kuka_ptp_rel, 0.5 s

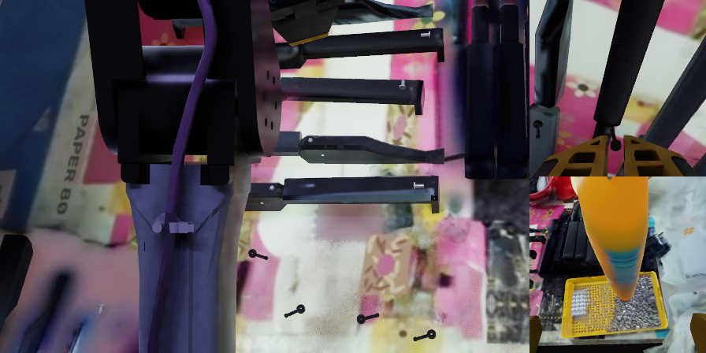R joints -41 40 64 -66 -33 -25, 191 -218 311, 83 0 -56, 0 -100 -1, 93. L joints -2 144 133 -76 0 70, 497 159 60, 5 1 -100, -95 -31 -5, 6. Camera -109 2 714, 55 22 -81, 12 -98 -18

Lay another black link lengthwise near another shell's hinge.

L: PTP_REL {A1 0.34, A2 1.88, A3 1.67, A4 0.37, A5 0.32, A6 15.55}
L: GRIP(1.1)
